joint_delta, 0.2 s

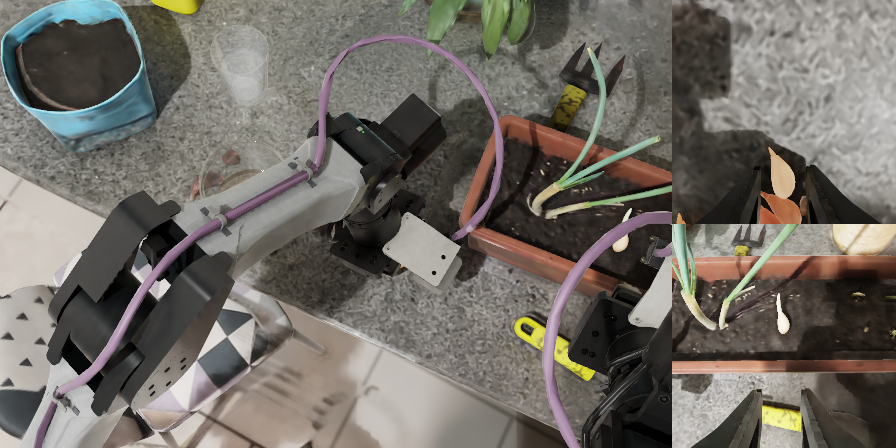R joints -18 47 42 -39 0 0, 253 -309 208, 69 -22 -69, -30 -95 0, 20. L joints -39 134 101 -53 18 76, 325 -100 19, -14 -29 -95, -90 44 0, 23. Camera 78 -56 854, 32 3 -95, 10 -99 0

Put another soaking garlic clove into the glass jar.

R500500500500500500501 L501501496503500502495
